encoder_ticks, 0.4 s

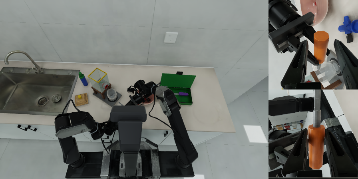R joints 34 134 -107 47 63 10, 281 36 137, -48 81 -34, 15 -31 -94, 22. L joints -66 102 -24 -57 27 84, 238 19 148, 70 -55 -46, -38 25 -89, 40. Camera -95 -14 981, 52 -1 -85, 0 -100 1
2435,3572,834,2584,2768,2159,22,1302,3209,1777,1402,2359,2999,40

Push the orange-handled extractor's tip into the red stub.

2435,3572,834,2584,2768,2159,0,1317,3238,1754,1393,2350,3001,41
